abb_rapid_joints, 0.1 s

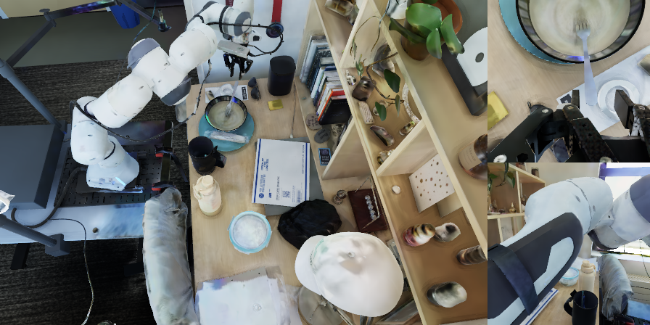R joints 6 52 50 -75 -43 90 -2, 530 378 165, -13 -29 -95, -86 50 -3, 41. Camera 474 -630 1266, 4 45 -89, 100 -9 0
MoveAbsJ [6.0,52.1,50.2,-75.0,-43.0,89.9,-2.4], vmax, fine, tool0;
g_MoveTo 40.5;

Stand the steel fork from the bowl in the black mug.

MoveAbsJ [8.5,55.3,49.5,-69.2,-43.7,87.5,-6.6], vmax, fine, tool0;
